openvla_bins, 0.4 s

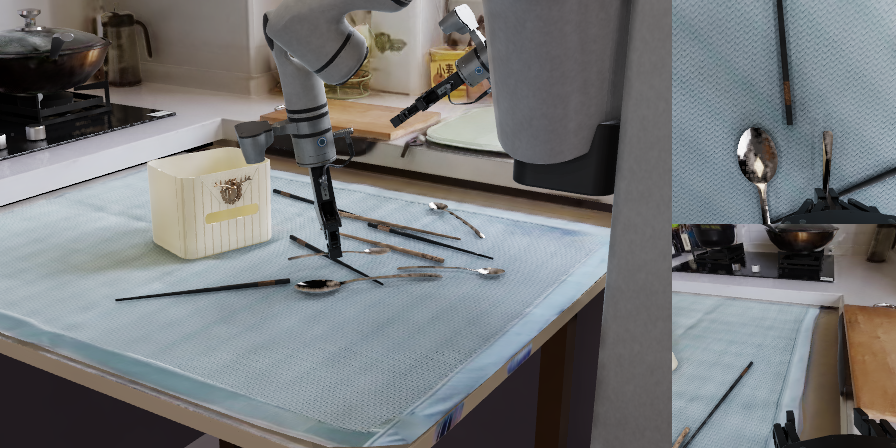R 125 -200 1765, -76 49 44, 32 -31 90, 63. L -2 39 1384, 18 92 34, -16 -31 94, 5. Camera 511, -1 -95 -32

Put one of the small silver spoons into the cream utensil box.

128 128 128 128 128 128 255 128 116 124 128 128 128 0
